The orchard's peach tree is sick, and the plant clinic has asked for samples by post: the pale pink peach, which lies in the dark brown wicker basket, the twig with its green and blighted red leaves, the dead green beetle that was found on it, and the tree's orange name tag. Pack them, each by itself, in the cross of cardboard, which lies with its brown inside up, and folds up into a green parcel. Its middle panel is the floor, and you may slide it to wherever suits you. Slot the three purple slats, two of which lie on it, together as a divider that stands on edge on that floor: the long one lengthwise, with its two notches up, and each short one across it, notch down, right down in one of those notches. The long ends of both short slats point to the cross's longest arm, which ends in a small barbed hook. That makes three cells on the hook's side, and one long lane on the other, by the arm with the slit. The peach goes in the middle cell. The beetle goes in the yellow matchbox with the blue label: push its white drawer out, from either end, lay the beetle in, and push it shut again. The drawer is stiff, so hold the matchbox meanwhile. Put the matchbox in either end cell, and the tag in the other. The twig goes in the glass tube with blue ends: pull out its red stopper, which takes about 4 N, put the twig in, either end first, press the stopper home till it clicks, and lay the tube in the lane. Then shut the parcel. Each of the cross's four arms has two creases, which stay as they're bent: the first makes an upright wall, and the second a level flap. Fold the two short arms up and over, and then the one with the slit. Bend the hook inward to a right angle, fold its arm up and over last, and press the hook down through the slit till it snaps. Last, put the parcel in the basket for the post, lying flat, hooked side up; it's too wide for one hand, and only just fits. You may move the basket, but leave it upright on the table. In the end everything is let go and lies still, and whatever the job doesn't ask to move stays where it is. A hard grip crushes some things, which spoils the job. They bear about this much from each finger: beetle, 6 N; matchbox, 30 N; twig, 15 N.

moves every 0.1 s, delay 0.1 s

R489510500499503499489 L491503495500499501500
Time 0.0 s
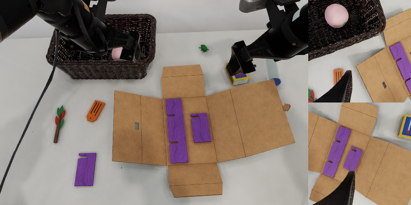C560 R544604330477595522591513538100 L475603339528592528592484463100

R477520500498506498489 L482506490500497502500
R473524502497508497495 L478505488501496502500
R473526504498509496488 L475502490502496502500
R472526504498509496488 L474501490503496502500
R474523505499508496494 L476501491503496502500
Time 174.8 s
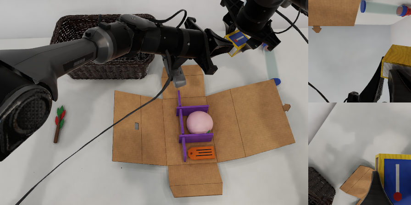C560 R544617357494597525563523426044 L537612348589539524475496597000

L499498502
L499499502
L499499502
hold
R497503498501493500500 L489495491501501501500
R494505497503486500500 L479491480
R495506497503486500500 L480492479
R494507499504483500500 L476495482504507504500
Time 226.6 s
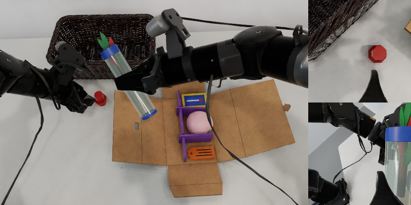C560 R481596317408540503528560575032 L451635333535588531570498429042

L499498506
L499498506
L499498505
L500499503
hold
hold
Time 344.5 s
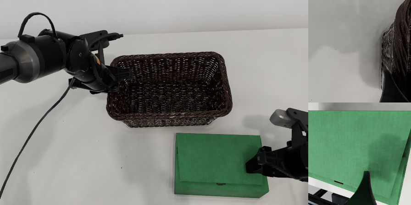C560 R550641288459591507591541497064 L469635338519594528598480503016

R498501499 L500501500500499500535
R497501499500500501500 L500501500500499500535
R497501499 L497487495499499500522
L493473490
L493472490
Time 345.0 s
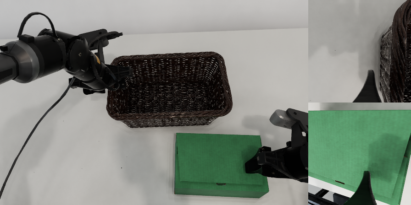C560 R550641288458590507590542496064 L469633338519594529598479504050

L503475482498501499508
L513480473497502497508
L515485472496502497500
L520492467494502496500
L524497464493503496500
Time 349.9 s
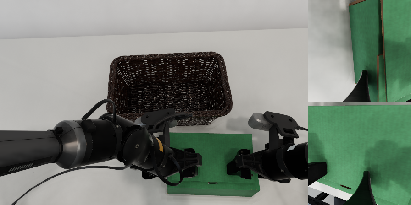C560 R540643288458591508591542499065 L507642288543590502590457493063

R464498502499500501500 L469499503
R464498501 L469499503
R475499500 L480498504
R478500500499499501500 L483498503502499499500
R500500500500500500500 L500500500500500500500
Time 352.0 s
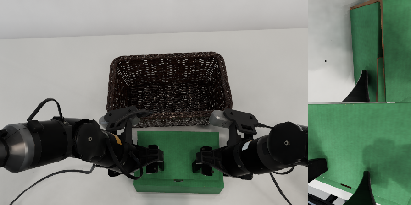C560 R523643289458591505591542499065 L490641290543590505590458495064

R491499502 L493498499
R491499502 L493497499
R490499502 L492497499
R489499503 L491497499500499499500
R490499503 L493498499
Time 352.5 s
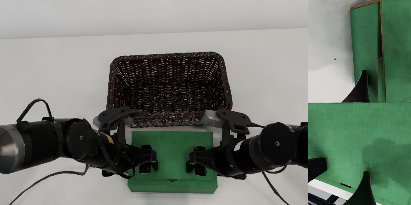C560 R519643289458591505591542500065 L487641290543590505590457495064

R493499503 L496498499
R496499503 L498497499
R497499502 L499497499
R497499502 L499497499
R497499503
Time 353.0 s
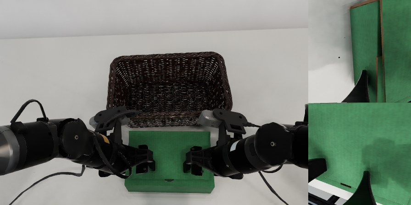C560 R518643289458591505591542500065 L485641290543590505590457496064

R498499502
R498499502
R499499502
hold
hold
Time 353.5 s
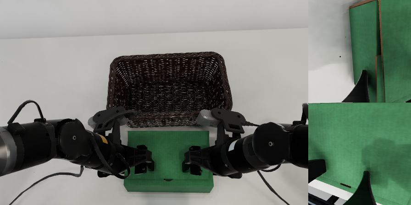C560 R518643290458591505591542501065 L485641290543590506590457496064

hold
R497500501 L504500501
R495500500 L507500501
R494500500 L507500501
R492500500 L510500501
R490501500 L513501501
R489501501 L514500501
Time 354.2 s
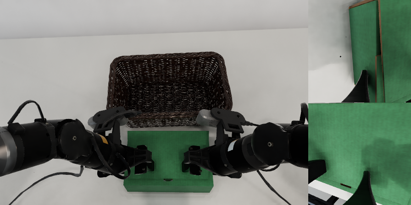C560 R517643290459591505591541501065 L485641290543590506590457495064

R489500501 L514500501
R489499501 L513500501
R489498501 L513500501
R489498501 L513500501
R489498501 L513500501
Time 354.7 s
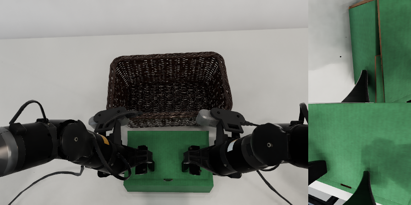C560 R517643290459591505591541500065 L485641289542591506591458495064

R489498501 L513500501
R489498501 L513500501
R489498501 L513500501
R489498501 L513500502
R489499501 L513500501
R489499501 L513500501
R489498501 L513500501
R489498501 L513500501
R488493501 L514495501
R488488501 L514490501
R488482500 L514482501
R489476500 L515475501
R490466500501500503500 L515465504502500496500
R491457502502500505500 L515458506504500496500
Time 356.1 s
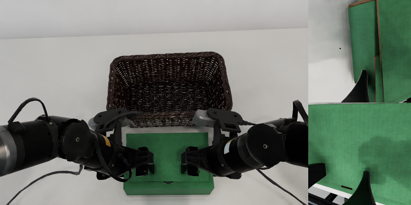C560 R517642289462593502593538501065 L485639287540592502592460498064

R491451502503500505500 L515453506505500496500
R491449502503500505500 L515451506505500496500
R491447502504501505500 L515450506505500495500
R491448500503501506500 L515450505505500495500
R492448500503501506500 L515450505505499494500
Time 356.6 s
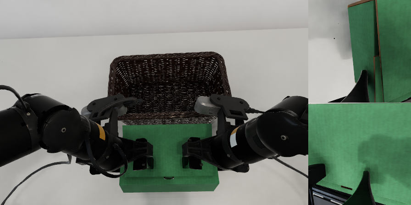C560 R517627288463593501593537501065 L485625286539592502592462497064

R492448499503501506500 L516450504505499494500
R492448499503501506500 L516450504505499494500
R492449499503502507500 L516450504504499494500
R491458507503501507500 L515458513504499494500
R491466515503501507500 L515467521504499494500
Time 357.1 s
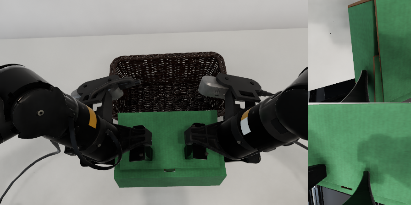C560 R518612287464593502593536501065 L485609286538593502593462497064

R491477527503501507500 L516477532505499493500
R491485534503500506500 L516486539504500494500
R490490537502500506500 L515491542504500494500
R490491537501500506500 L515492542503500494500
R490491537501499506500 L515492542503500494500
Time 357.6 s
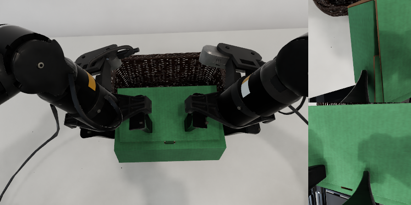C560 R518608299463593504593537502065 L486605297538592505592462498064

R490491536501499506500 L515492542503500494500
R490492536501499506500 L515493542503500495500
R490492535501500506500 L515493541503500495500
R490492535501499506500 L515493541503500495500
R490491534501499506500 L515493540503500495500
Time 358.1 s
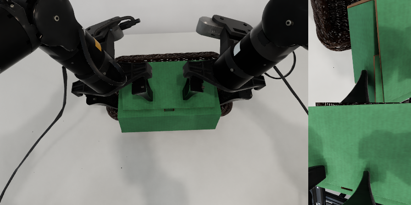C560 R518609316463593504593537502065 L486606313539592505592461499064

R489491521500499506500 L515492528503501495500
R489491518500499505500 L515492525502501495500
R489491517500499505500 L515493523502501495500
R489491518500499505500 L515493524502501495500
R490491510500499505500 L515492517503501495500
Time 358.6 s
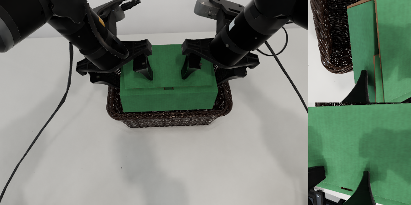C560 R518609327463593504593537503065 L486606325539592506592461499064

R489490508500499505500 L515492515503501495500
R489490507500499505500 L515492513502501495500
R489491507500499505500 L515492514502501495500
R489491505500499505500 L515492513502501495500
R490491504500499505500 L515492512502501496500
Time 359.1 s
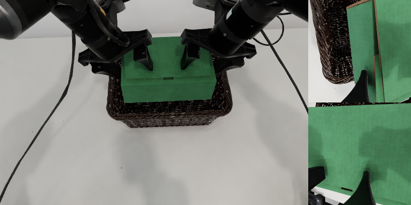C560 R518610333463593504593537503065 L486606330539592506592461499064

R489490504500499505500 L515492511503501496500
R489490504500499505500 L515492511503501496500
R489490502500499505500 L515493509503501496500
R489490499500499506500 L515493507502501496500
R489490496500499506500 L514493504502501496500
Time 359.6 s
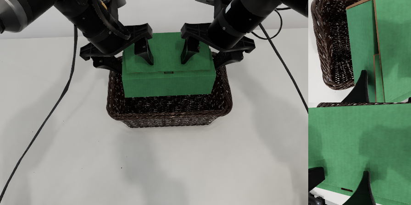C560 R518610336463593504593537503065 L486606333540592506592460500064

R488490495500499505500 L514492503503501496500
R488490495500499505500 L514493503503501496500
R488490495500499505500 L514493503502501496500
R489490495500499505500 L513493503503501496500
R489491495501499504500 L512494502502501496500
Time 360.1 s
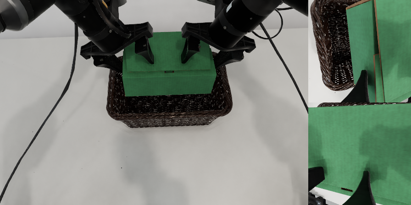C560 R518610337462592504592538502065 L486606334540592506592460499064

R489491495501499504500 L512495501502501496500
R489491495501499504500 L512495501502501496500
R489492496501499504500 L512495501502501497500
R489492496501499504500 L512495501502500497500
R489492496501499504500 L512495501502500496500
R489492496501499504500 L512495501502500496500
R490492496501499504500 L512495501502500497500
R490492496501499504500 L512495501502501497500
R489492496501499504500 L512495501502500496500
R489492496501499504500 L512495501502500496500
R490498494501498504500 L512501499502500497500
R491504493501497504500 L513507497502499497500
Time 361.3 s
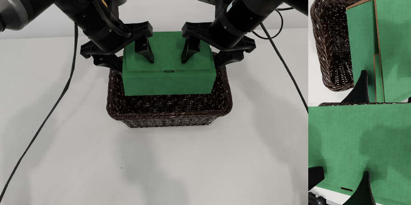C560 R518610336462592503592538502065 L486606334540591506592460499064

R491512494501497504500 L513515497501499496500
R490516495502498504500 L513520498502499496500
R490521497502499504500 L513524500502499496500
R490525499502499504500 L512528501502499497500
R489528499501499503500 L512530501502500497500
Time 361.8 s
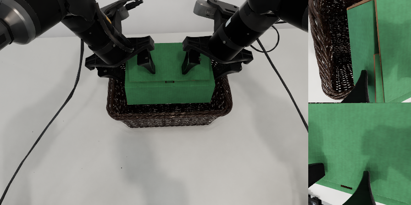C560 R519618335461592502592539504065 L486614333540591506592460500064

R490531499501499503500 L512532502502500497500
R490529498501499503500 L512530502502500497500
R490526499501499503500 L512528502502500497500
R491521499501499503500 L511523502502499497500
R491517498501499503500 L510519501501499497500
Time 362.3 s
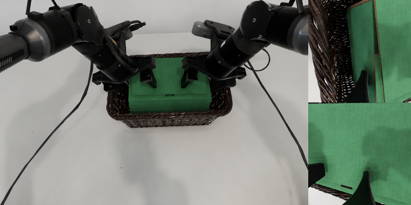C560 R519631335461592502592539504065 L487628333540591507592460499064

R491509497 L510510501501499497500
R491507497 L509508500501500497500
R492507497 L509507500
R492507496 L508508500
R492504496 L508506499
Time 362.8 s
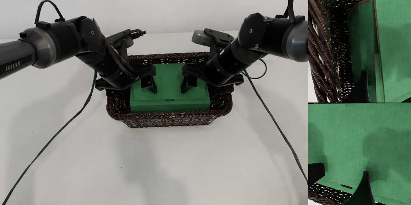C560 R519637335460591503592540504065 L487634333541591507591459498064

R492504496 L508505499
R493506495 L509506499
R494508496 L509507498
R494510495 L509508498
R494509495 L509506498
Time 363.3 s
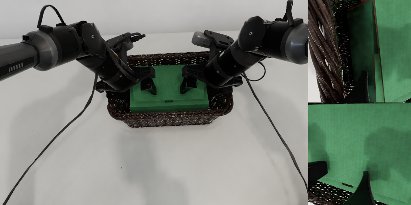C560 R519638336459591504591541504065 L486636334542591508591458498064

R494509495 L509506498
R494509495 L509506498
R494509495 L509506498
R494509495 L509506497
R494509495 L509506497
R494509495 L509506497
R494509495 L509506497
R494509495 L509506497
R494509495 L509506497
R494509494 L509506497
R494509494 L509506497
R494509495 L509506497
R497508496499499496500 L506505498500500502500
R500507497499499493500 L504504499500500505500
R502506497499500490500 L502503500500499508500
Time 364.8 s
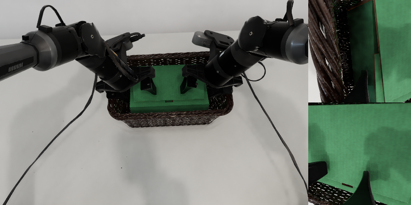C560 R519638336459591505591540504065 L486636334541591508591459499064

R504504498500500488500 L499502500500500509500
R506499498500500489500 L496499500499500510500
R508494498499500490500 L493497501499500510500
R509490498499500493500 L491494501499499508500
R510486498499499495500 L490491500500499506500
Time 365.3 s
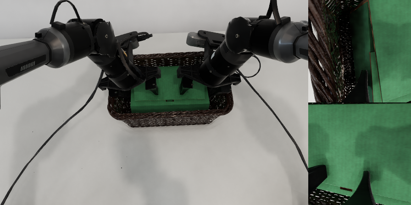C560 R519638336470595505595530502065 L487635334532594508595468499064

R511479499500499496500 L489489500500500505500
R513471500501499497500 L488485500500500504500
R517462501502500499500 L486477501500500503500
R522458501501500501500 L484472500
R533461499499499507500 L477470498499500502500
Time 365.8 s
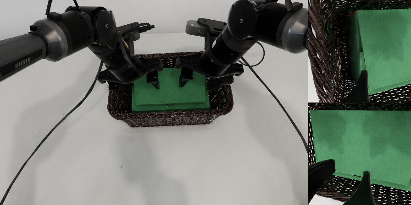C560 R518628336469595505595531504065 L488628335532594509595468498064

R542462500498499512500 L472469497499500500500
R535476499499499509500 L470475498499499498500
R524491497499499503500 L472484498498500497500
R516502494 L474491498498500498500
R514506493497499497500 L476496497498500499500
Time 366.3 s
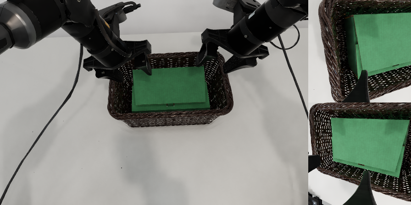C560 R526614337455589506589544505065 L484616335539592510592461498064

R513506494497499497500 L478499496498500500500
R513506494497500497500 L478501494497500500500
R512504496498500497500 L478502494497500500500
R509503498 L478502494497500500500
R506502500 L480503494497500501500
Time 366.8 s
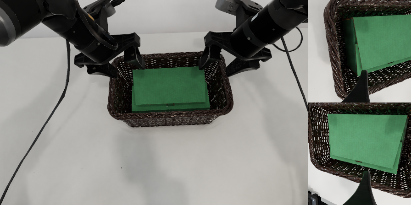C560 R527615336456590504590544504065 L481612335545589510589455497064

R503501500 L482505494497500503500
L484507494496500504500
L485508494496500504500
L485508495497500504500
L485508496497500504500
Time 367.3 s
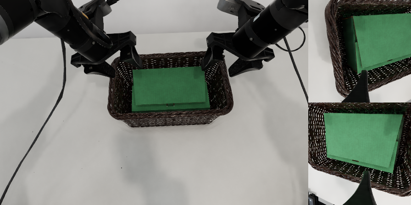C560 R529616336457590504590542505065 L480611334546588509589454497064

L487507497498500504500
L491505497498500503500
L494504498
L497502499
hold
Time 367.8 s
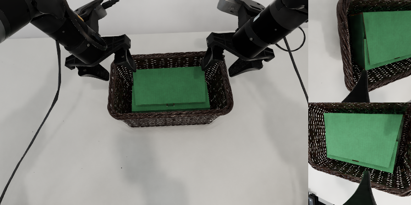C560 R529616336457590504590542505065 L476613334544590507590456498064

hold
hold
hold
hold
hold
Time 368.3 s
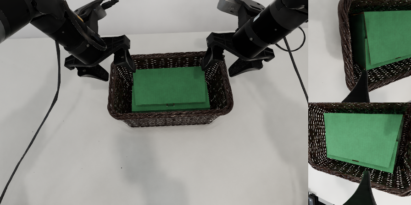C560 R529616336458590504590542505065 L476613334544590507590456498064

hold
hold
hold
hold
hold
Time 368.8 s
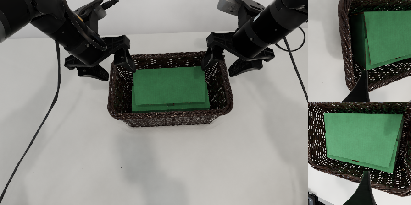C560 R529616336458590504590542505065 L476613334544590507590456498064

hold
hold
hold
hold
hold
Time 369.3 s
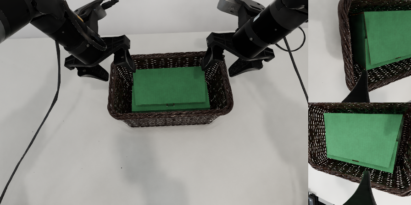C560 R529616336457590504590542505065 L476613334544590507590456498064

done
